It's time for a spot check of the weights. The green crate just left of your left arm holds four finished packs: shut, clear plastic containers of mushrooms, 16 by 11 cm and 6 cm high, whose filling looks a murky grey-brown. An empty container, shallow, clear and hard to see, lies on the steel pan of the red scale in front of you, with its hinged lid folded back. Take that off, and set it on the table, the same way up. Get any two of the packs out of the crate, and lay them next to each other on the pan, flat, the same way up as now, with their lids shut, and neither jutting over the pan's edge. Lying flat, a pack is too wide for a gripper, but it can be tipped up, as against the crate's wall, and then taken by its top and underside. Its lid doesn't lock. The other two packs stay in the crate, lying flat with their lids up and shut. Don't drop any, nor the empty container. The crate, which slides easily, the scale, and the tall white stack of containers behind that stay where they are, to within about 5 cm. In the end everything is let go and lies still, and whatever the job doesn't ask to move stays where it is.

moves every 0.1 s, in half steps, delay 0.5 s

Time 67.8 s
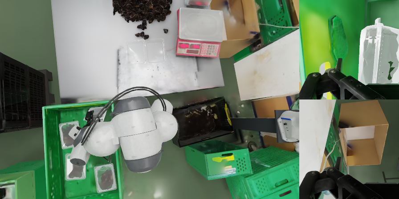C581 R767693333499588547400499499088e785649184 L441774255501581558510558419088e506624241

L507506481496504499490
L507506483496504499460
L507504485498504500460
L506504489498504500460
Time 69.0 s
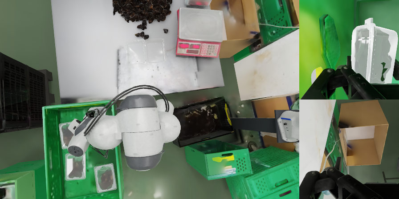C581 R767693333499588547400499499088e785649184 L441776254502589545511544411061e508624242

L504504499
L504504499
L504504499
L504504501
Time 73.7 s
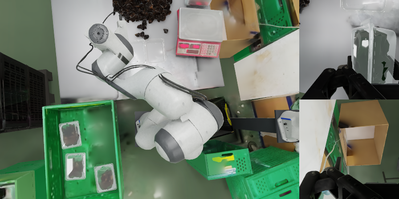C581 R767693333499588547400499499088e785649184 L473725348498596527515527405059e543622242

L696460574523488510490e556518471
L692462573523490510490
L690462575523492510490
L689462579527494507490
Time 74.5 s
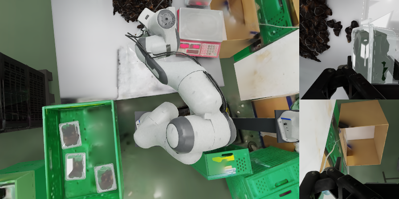C581 R767693333499588547400499499088e785649184 L527726370490594533514534407059e554625240

L680484573540504495490
L679488569544508494490
L675492566546510494490
L672498561550512493490
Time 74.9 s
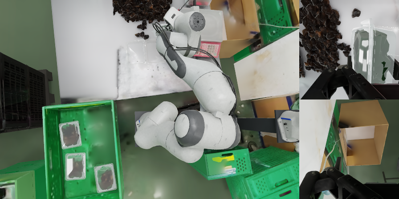C581 R767693333499588547400499499088e785649184 L553726378487590541511543410059e560627242

L670502559552512493490
L671508557552512493490
L671512557552512491490
L673514557555512490490
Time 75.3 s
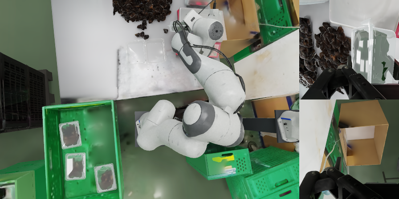C581 R767693333499588547400499499088e785649184 L578729385491583555506555417059e567630246

L674518560555514490490
L656522557549512488490
L641524554545510490490
L601526549532506490490
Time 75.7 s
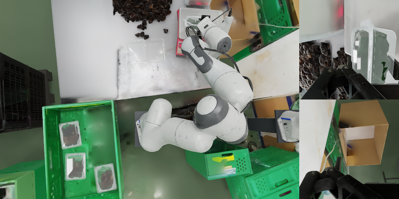C581 R767693333499588547400499499088e785649184 L601732390500571571500571429059e578638249

L572522541524502488490
L551518535517502487490
L541512530513500486490
L537508521509500485490
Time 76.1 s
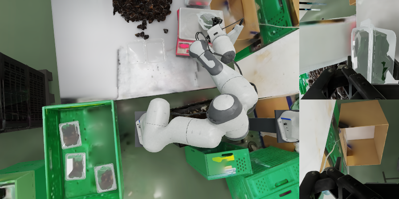C581 R767693333499588547400499499088e785649184 L621736395507555583495583445059e593652251

L537506511507500485490
L536504504506500487490
L536504500506500487490
L535504500504500487490
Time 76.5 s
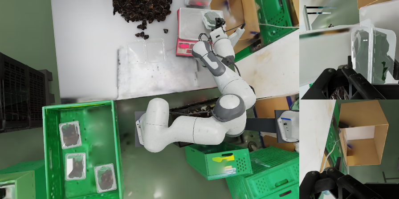C581 R767693333499588547400499499088e785649184 L628741400508548587493588453059e601665253

L535504500504500487490
L531504499504500489490
L522502502503500492490
L512498502
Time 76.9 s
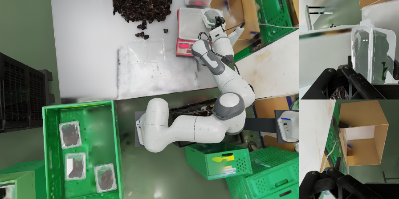C581 R767693333499588547400499499088e785649184 L628741402508547588493588454059e602667254

L504496503
L500496502
L496496501
L496496499
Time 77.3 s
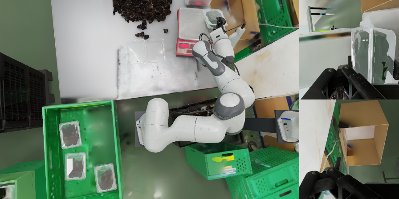C581 R767693333499588547400499499088e785649184 L631742402510545589497589455059e603668254

L496496499
L498496500
L498496498
L498496498
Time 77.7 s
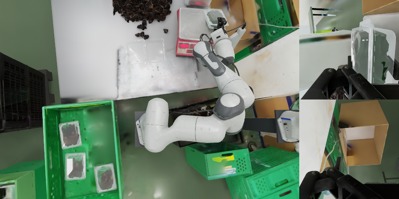C581 R767693333499588547400499499088e785649184 L632742402511544589498590456059e604670254

L498496498
L498496498
L498496498500502500521
L498496498500502500521
L498496498500502500521
L498498498500500500515
L497502495500500502506
L497504495
L497506495
L499504496
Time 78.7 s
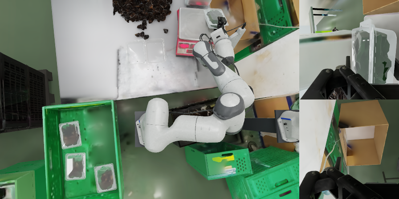C581 R767693333499588547400499499088e785649184 L632742402511544589499590456068e603670254

L499504496
L501504496
L501502496
hold
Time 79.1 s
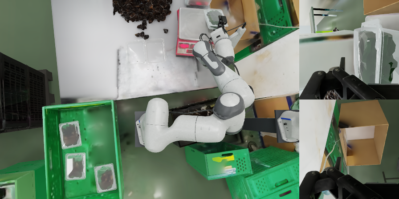C581 R767693333499588547400499499088e785649184 L632741403511544589499590456079e603669254

hold
hold
hold
hold
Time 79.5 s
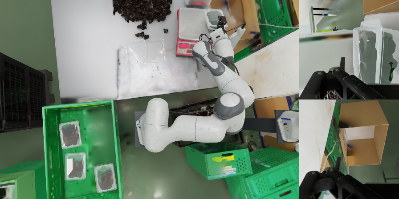C581 R767693333499588547400499499088e785649184 L632742402511544589499590456079e603669254

L498508500
L496516497
L493526495
L491536492
L492542490
L494542491
L495534485
